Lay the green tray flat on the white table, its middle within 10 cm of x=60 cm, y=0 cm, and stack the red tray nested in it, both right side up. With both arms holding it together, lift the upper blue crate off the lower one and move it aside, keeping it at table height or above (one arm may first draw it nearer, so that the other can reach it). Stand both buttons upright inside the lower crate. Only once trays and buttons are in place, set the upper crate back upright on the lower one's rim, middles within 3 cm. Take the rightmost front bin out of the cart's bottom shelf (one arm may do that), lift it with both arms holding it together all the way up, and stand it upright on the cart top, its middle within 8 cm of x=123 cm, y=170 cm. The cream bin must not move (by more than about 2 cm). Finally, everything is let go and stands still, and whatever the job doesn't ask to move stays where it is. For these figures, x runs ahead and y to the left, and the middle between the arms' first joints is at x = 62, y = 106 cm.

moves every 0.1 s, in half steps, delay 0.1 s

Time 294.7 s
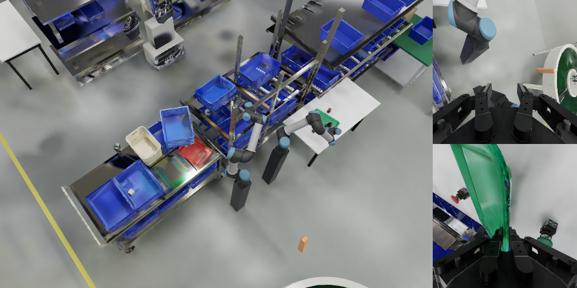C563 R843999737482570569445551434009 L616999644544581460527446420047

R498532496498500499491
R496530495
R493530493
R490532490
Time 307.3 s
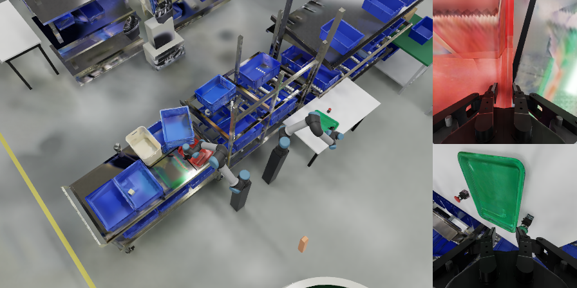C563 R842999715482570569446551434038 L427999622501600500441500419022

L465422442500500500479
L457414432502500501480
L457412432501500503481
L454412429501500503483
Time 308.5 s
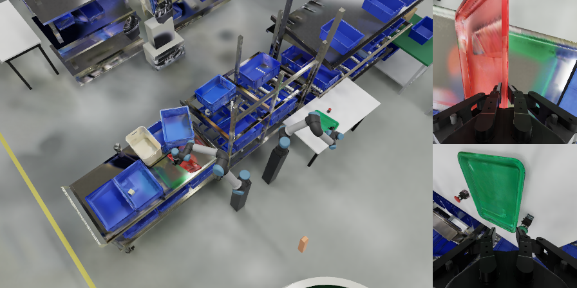C563 R842999715482570569446551434038 L405999583501600500441500420010

L524400419
L542400422
L545400424
L562404438
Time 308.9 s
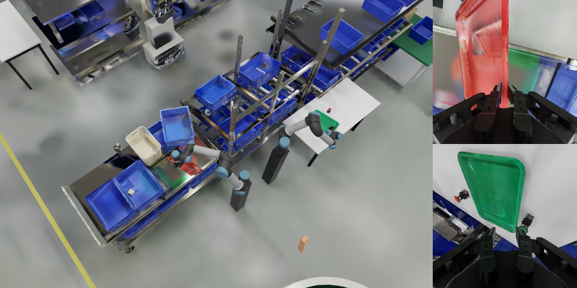C563 R842999715482570569446551434038 L411999569501600500441500420010

L576406450
L592410466
L597412470
L565446484
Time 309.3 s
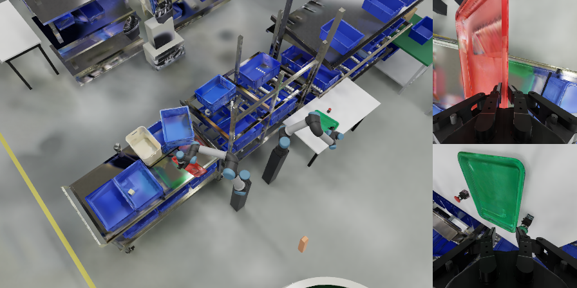C563 R842999715482570569446551434038 L427999561501600500441500420010

L526476494
hold
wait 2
R495490507498498499500
R481466528493494500500
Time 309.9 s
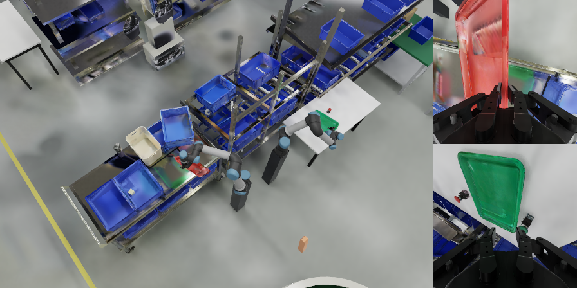C563 R842999716482570569446551434038 L430999560500600500441500420010

R456432560484488499500
R426396590476484500500
R392362610469480496500
R358336618464476492500
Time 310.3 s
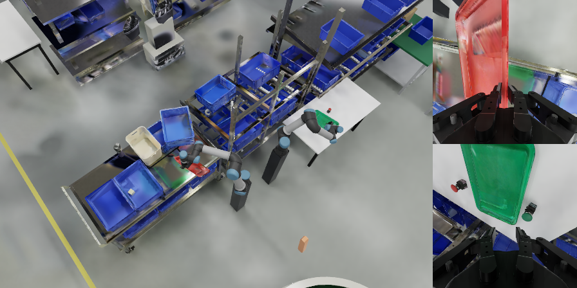C563 R830999729477579557452542423038 L430999560500600500441500420010

R324316617460474487500
R293302602459476482500
R359370560474486485500
R345366541476486481500
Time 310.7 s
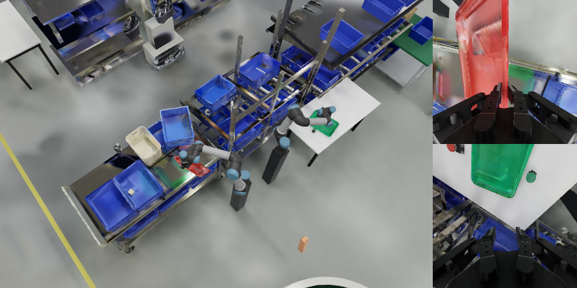C563 R798999747480592533468526409038 L430999560500600500441500420010

R309350523473486476500
R333368520479488478500
R333376492481490475500
R314366466483490471500
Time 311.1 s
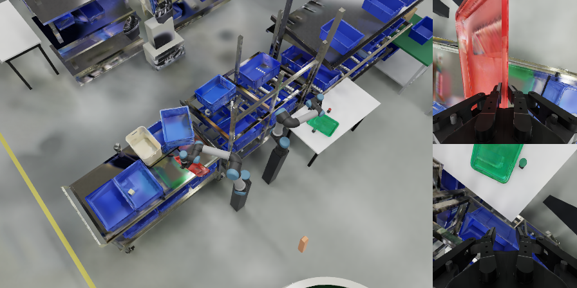C563 R771999750489597520477517404038 L430999560500600500441500420010

R336382469487490474500
R353396449491492474500
R349396427493494471500
R312370389495492462500
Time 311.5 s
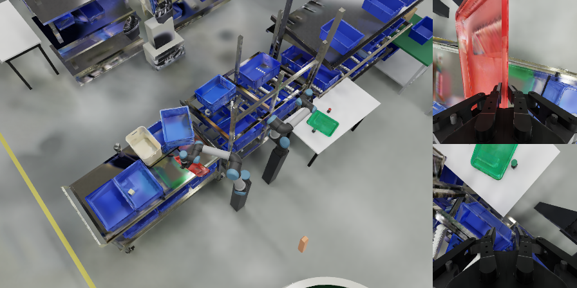C563 R738999740507599511485512402038 L430999560500600500441500420010

R348396385499494466500
R384420393502496472500
R420446415504498481500
R454468447504498488500
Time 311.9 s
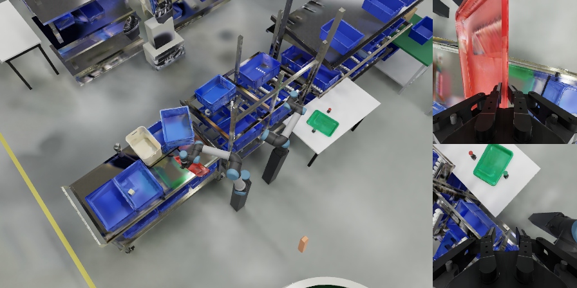C563 R715999721526596513490515402038 L430999560500600500441500420010

R482488477
R495498497
hold
hold
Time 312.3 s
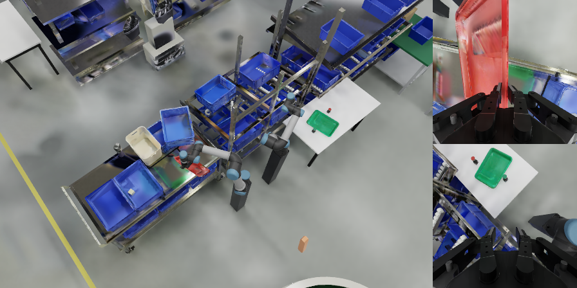C563 R712999718528595514491517402038 L430999560500600500441500420010

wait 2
R491500499499498502500
R469496493497494508500
R435492484493488514500
R402484473488482524500
R376478458485478529500
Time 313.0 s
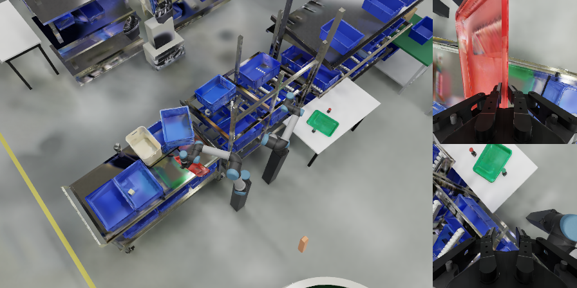C563 R702999715519597511497512401038 L430999560500600500441500420010

R356470437480474532500
R346464413476474535500
R345456390472472537500
R352450369471474536500
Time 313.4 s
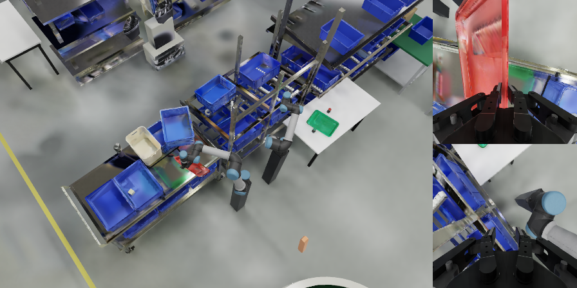C563 R675999700497600498512498401038 L430999560500600500441500420010

R367444355468476532500
R384440347466478528500
R405440349467480523500
R427444359469484520500
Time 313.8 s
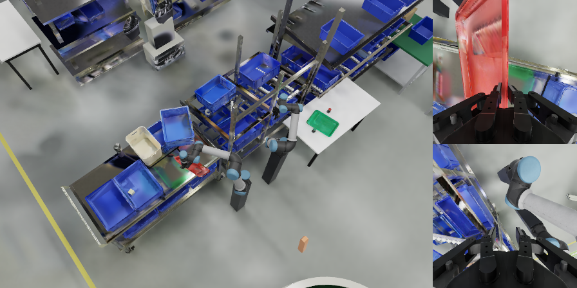C563 R653999673480595475528481406038 L430999560500600500441500420010

R447450376473488515500
R466460406480490511500
R481474440488494506500
R493488475495498504500
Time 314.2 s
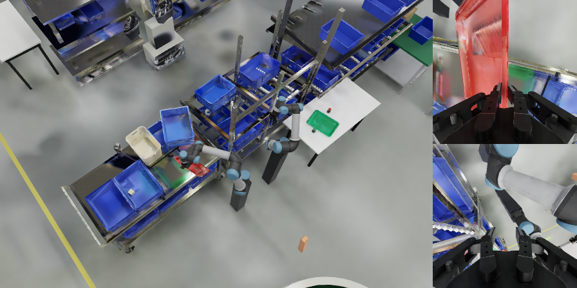C563 R645999654475589461536471411038 L430999560500600500441500420010

R497496493
R499500502
hold
hold
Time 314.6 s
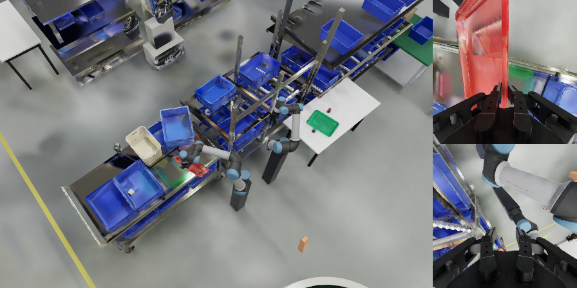C563 R645999653475588460536471412038 L430999561500600500441500419010

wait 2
L503498502
L513494514498498499491
L530486530498496499491
L549480546498492499491
L567474558497490501491
L583470567496488499491
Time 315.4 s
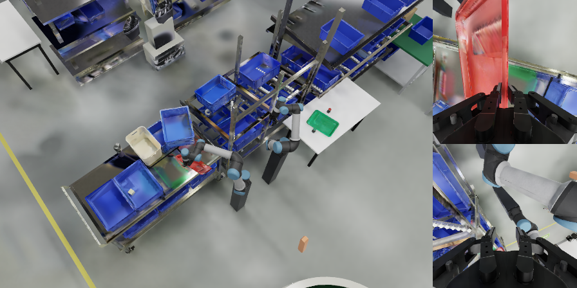C563 R645999653474588460536471412038 L437999568501600499444500417010

L598466573496488499491
L611466575494486498491
L625466572494484498491
L636468567493482500491
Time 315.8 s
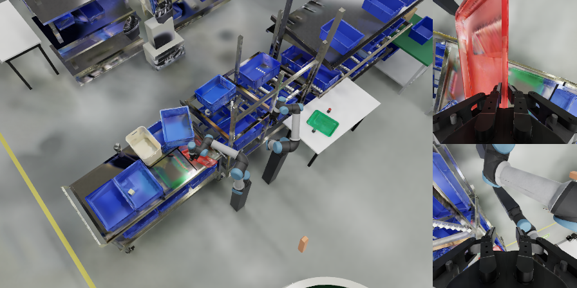C563 R645999653474588460536471412038 L456999582502600496452497412010

L644472559494480501491
L651476549493480503491
L654482534492480504491
L654488519492480504491
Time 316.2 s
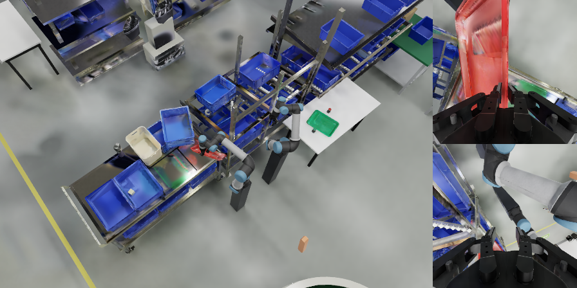C563 R645999653474588460536471412038 L483999592501600492463493407010

L649496506491478506491
L644502493493478507491
L633510480492478509491
L624516469494480508491
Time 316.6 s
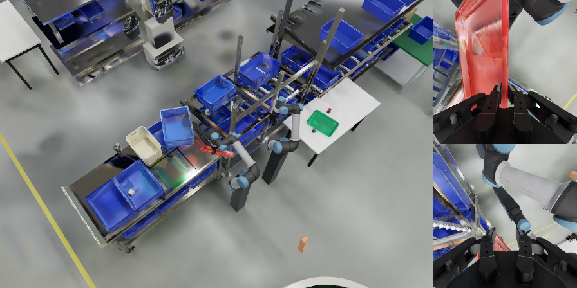C563 R645999653474588460536471412038 L509999592499599487477487403010

L609522461496480509491
L597528455496480512491
L582534452496480512491
L569538450496482512491
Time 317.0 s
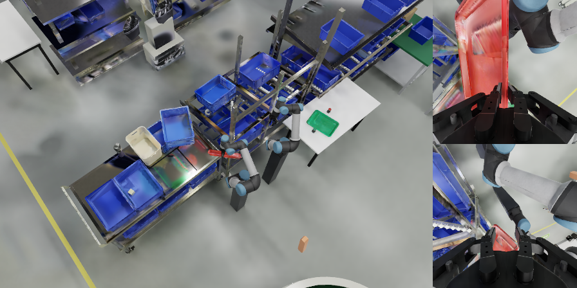C563 R645999653474588460536471412038 L528999585494599484491484402010

L557540449498484510491
L544540450499484512491
L534540455500486510491
L525540461500486510491
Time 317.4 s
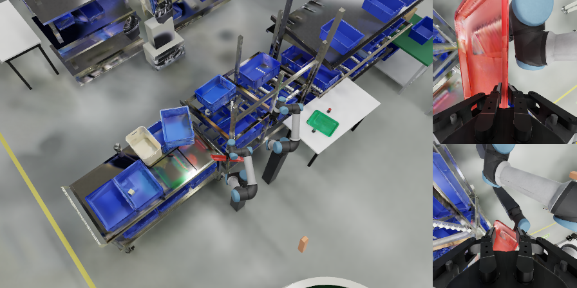C563 R645999653474588460536471412038 L537999576489598483503483402010

L518538466499488509491
L512534472500490507491
L508528478501494506491
L504522483501496506491
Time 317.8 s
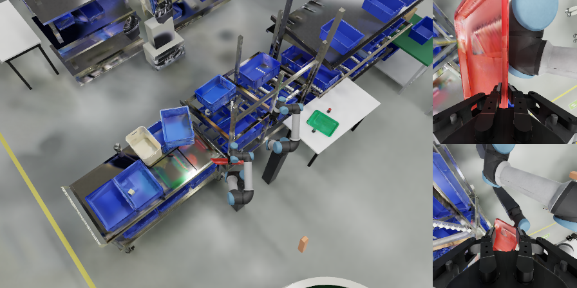C563 R645999653474588460536471412038 L539999572486597482509483402010

L501514488
L500508493
L499504497
hold
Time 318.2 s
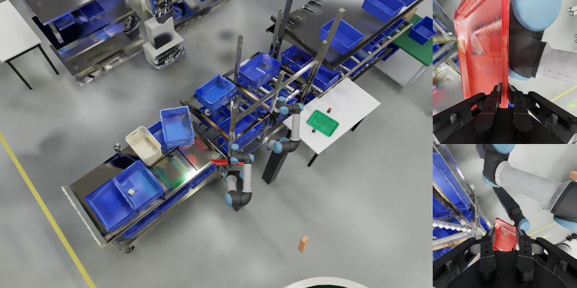C563 R645999653474588460536471412038 L540999570484597482511484402010

hold
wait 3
L507492507501498498491
L527472535501494491491
L560442575500488483491
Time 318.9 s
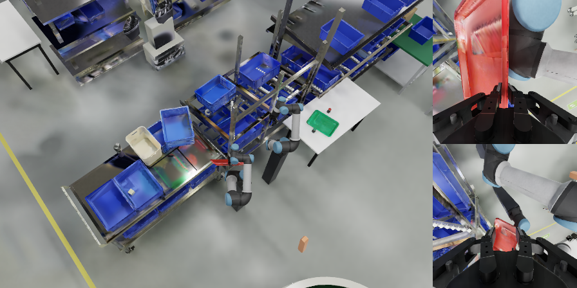C563 R645999653474588460536471412038 L541999572486597482512484402010

L597416616498484474491
L633396645497480469491
L662386666493478464490
L690386675486476464491
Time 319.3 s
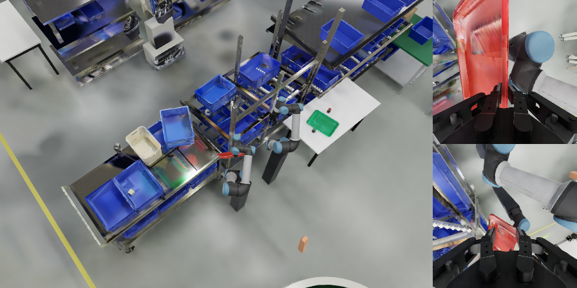C563 R645999653474588460536471412038 L563999596506598480520479404010

L712392676481476465491
L722404664477478467491
L716420642474480470491
L693438614475484476491
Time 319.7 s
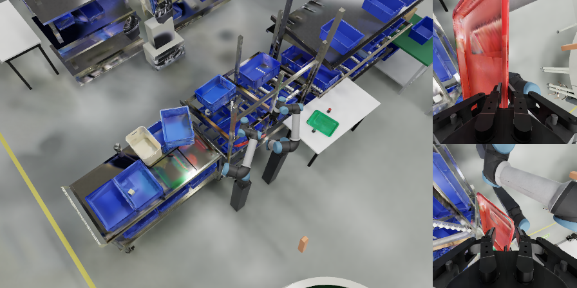C563 R645999653474588460536471412038 L602999626531590470527461412010

L656456584480488484491
L601474551488492489491
L546488522493496495491
L513496506
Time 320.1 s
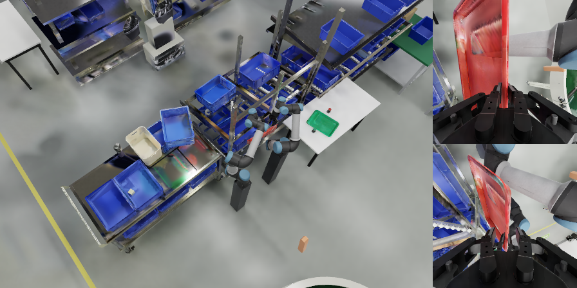C563 R645999653474588460536471412038 L623999637540584463529450418010

hold
hold
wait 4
R496516492
R484554474502500501500
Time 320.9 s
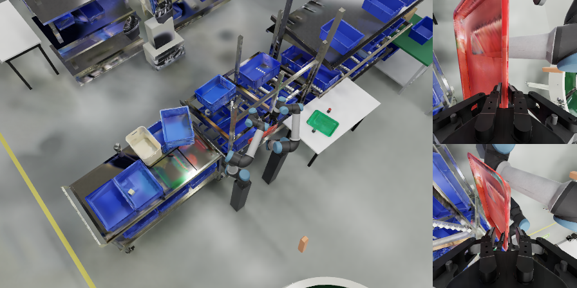C563 R645999653474588460536471412038 L623999637540584463529450418010

R474590457502500504500
R475586459
R487546476
R498512492
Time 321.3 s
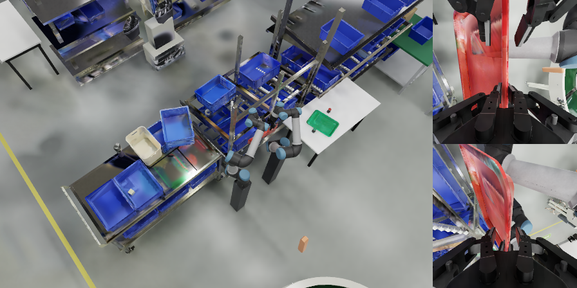C563 R641999647473588461537472411038 L623999637540584463529450418010

R501500498
hold
hold
hold
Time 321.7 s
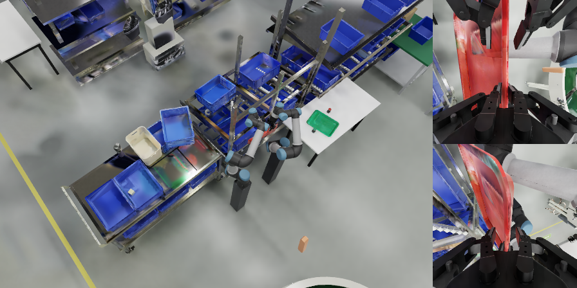C563 R641999647473588461537472411038 L623999637540584463529450418010

hold
R500502500500500500462
R500502500500500500462
R500500500500500500462
R500500500500500500477
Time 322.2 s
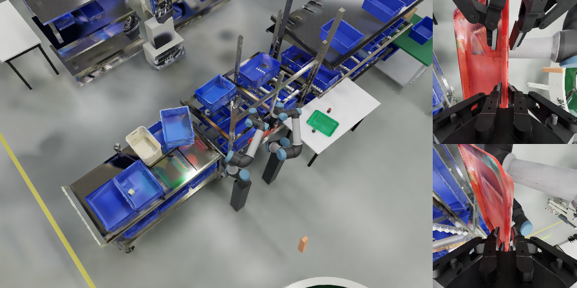C563 R641999646473588461537472411010 L623999637540584463529450418010

R500500500500500500490
R500500500500500500491
R500500500500500500491
hold
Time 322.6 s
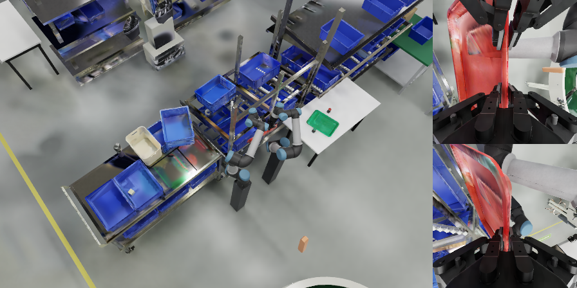C563 R641999646473588461537472411009 L623999637540584463529450418010

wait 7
L500500500500500500529
L498498499500500500529
L497498501500500500537
L497498501500500500527
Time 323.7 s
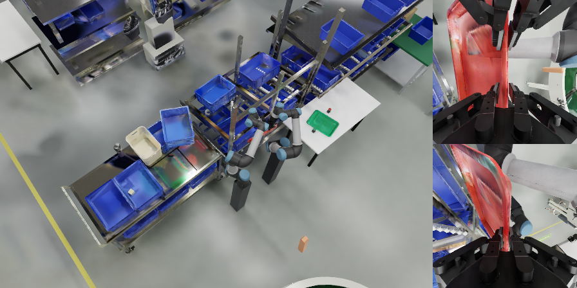C563 R641999646473588461537472411009 L623999637540584463529450418032

L488478511500500500515
L476456520
L463428535
L455416540
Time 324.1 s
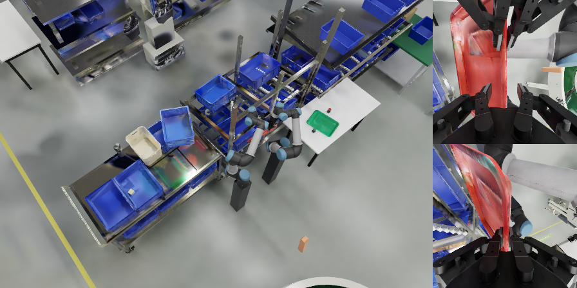C563 R641999646473588461537472411009 L620999640540584463528450418047

L469444527
L485480511
L497504501
L496502502
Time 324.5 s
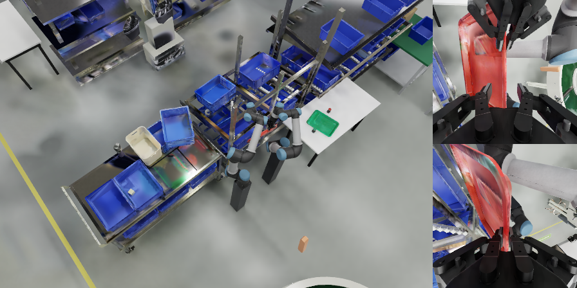C563 R641999646473588461537472411009 L617999643540584463528450418047

hold
hold
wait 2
R506504523502502497491
R527518584508510488491
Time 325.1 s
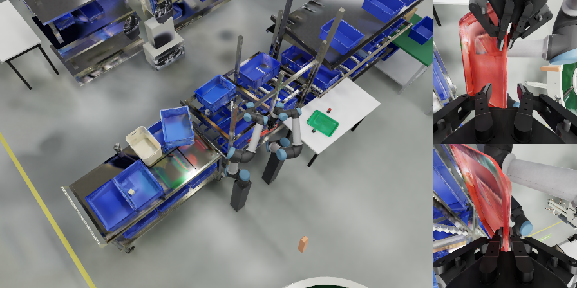C563 R641999647473588462537472411009 L616999644540584463529450418047

R568534666515520474491
R622548731520532460491
R683554756521538449491
R636536665511526466491
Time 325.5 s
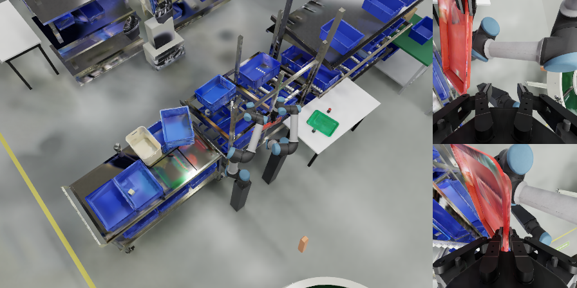C563 R660999684488596476515478404009 L616999644540584463529450418047

R667532645506528463491
R708528632504532459491
R683524612503530463491
R671518570500526468491
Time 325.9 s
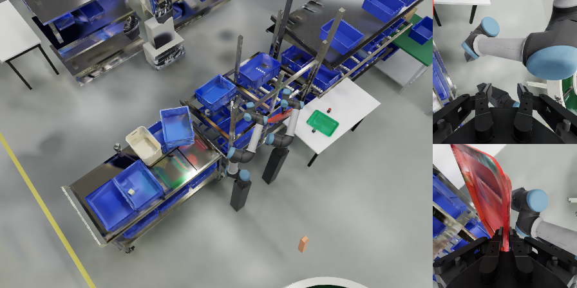C563 R695999709509598480491481402009 L616999644540584463529450418047

R657514548498524472491
R660514543498522472491
R572506516497510486491
R518502503
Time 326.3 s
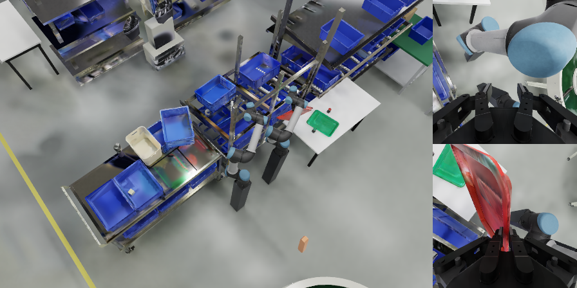C563 R717999715520595477477482404009 L616999644540584463529450418047

hold
hold
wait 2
R508508513501500503491
R530530545504502512491
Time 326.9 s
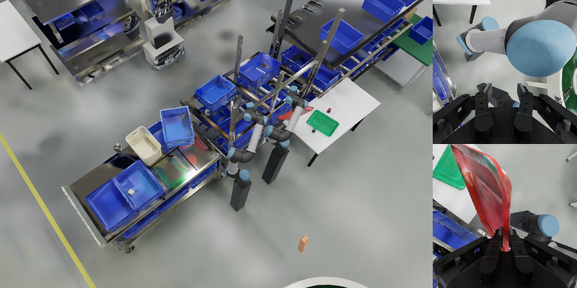C563 R718999715520595477477482404009 L616999644540584463529450418047

R564564590507506525491
R607602630512510535491
R654640650519514542491
R700672650530516548491
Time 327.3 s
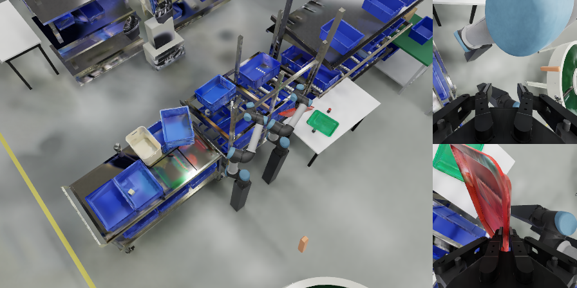C563 R735999736500599484475484405009 L616999644540584463529450418047

R640620592522510532491
R665634575528512529491
R708666561540516530491
R686646548535514527491
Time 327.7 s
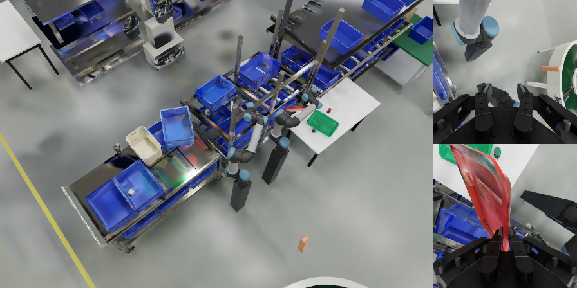C563 R769999754477597505468497405009 L616999644540584463529450418047

R687650518540514520491
R712672489547518516491
R686652485541516514491
R668642458541516507491
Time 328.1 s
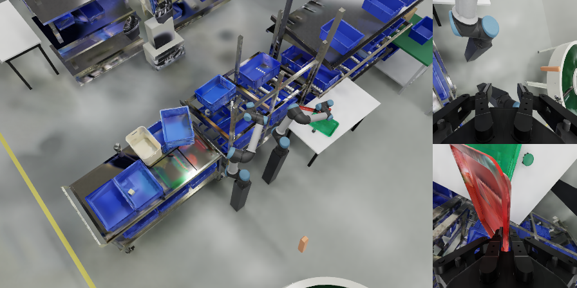C563 R801999755469590530460516410009 L616999644540584463529450418047

R668648434546518500491
R645630438539518500491
R614608430534516497491
R601602424532516496491
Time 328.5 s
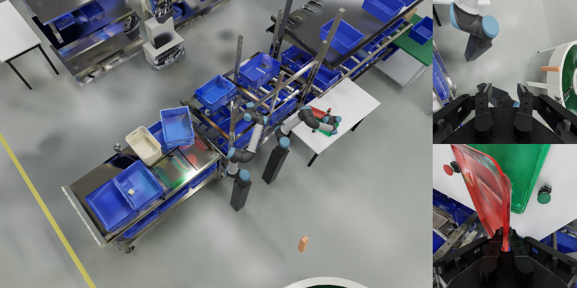C563 R829999745472579555450537422009 L616999644540584463529450418047

R613616408537518492491
R564570442522512493491
R525530474509506497491
R505508493
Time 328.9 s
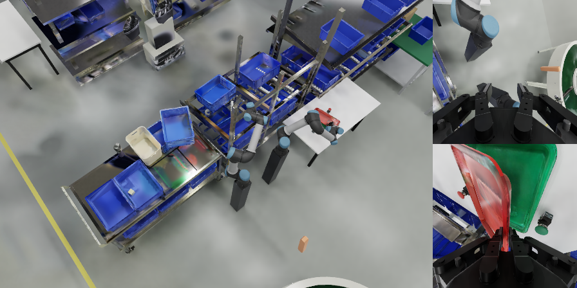C563 R844999732481569570446552434009 L616999644540584463529450418047

hold
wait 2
R499514502
R501526503
R501534503
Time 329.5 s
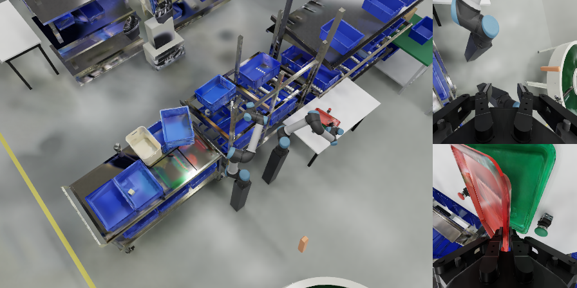C563 R844999732481569570446552434009 L616999644540584463529450418047

R501532503
R502532504
R502534504498500499491
R501534506
